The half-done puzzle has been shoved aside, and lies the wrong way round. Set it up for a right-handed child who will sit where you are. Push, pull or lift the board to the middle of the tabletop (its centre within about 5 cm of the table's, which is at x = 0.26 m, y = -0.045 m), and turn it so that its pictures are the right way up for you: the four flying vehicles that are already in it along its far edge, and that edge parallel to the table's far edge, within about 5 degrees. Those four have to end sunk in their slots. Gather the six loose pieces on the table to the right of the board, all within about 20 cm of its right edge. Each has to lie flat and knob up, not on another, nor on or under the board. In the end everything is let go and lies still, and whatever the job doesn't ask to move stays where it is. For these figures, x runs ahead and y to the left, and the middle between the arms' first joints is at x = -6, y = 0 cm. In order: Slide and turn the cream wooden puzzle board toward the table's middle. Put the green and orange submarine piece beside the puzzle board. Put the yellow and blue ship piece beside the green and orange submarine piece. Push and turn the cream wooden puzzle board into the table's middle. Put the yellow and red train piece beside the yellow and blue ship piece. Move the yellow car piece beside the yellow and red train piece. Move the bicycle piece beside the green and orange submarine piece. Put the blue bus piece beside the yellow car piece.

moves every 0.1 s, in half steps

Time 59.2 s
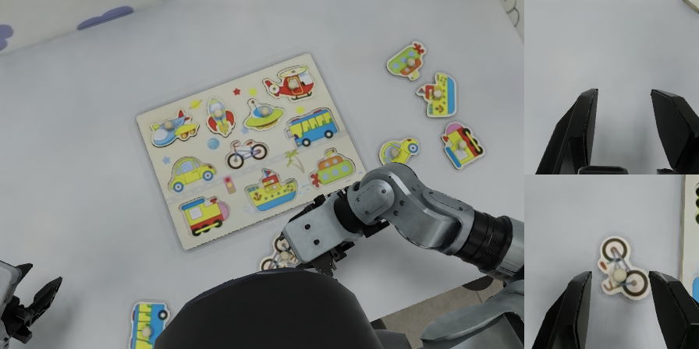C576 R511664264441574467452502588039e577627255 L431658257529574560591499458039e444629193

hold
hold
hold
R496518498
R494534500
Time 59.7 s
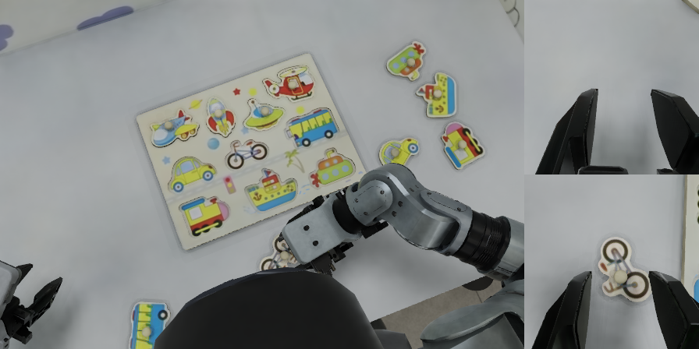C576 R510666264441574466452502588039e577628255 L431658257529575560591499458039e444629193

R491548501500500500492
R494550500501500498492
R494542498501500498493
R498532499
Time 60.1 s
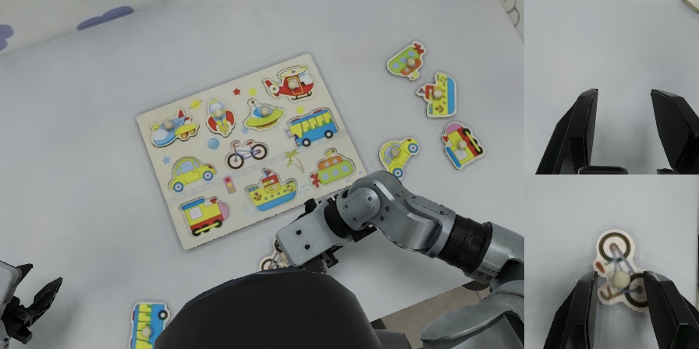C576 R509673263442574466452502588030e575630254 L431658256529575560591499458039e444629193

R498518499502500501469
R499508502502500501470
R503504499500500500484
R504504502499502497489
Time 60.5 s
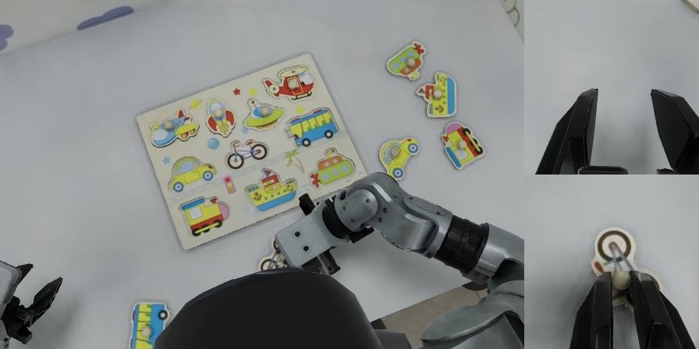C576 R508674263441574466451501587012e574631254 L431658256529575560591499458039e444629193

R504504502499502497489
R504506502499502497489
R502492501
R502478501
R503462499
